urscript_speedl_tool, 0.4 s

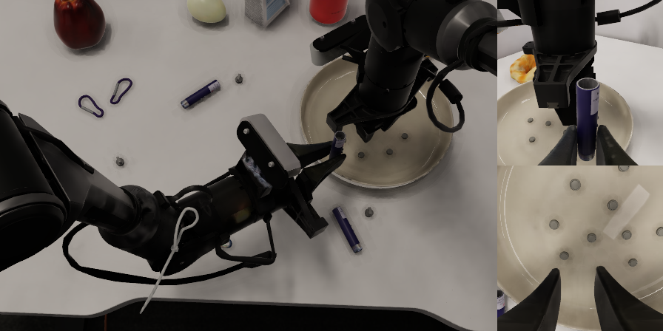R 143 650 347, 1 100 -4, 86 1 52, 23. L 81 609 285, 82 24 52, 54 0 -84, 11. Camera 715, -2 91 41, 100 2 0

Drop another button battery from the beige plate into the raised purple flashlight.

speedl(in_tool([0.005, 0.010, 0.035, 0.00, 0.00, 0.00]), a=5) # right
rq_move(194) # right
speedl(in_tool([0.000, 0.000, 0.000, 0.00, 0.00, 0.00]), a=5) # left
rq_move(255) # left
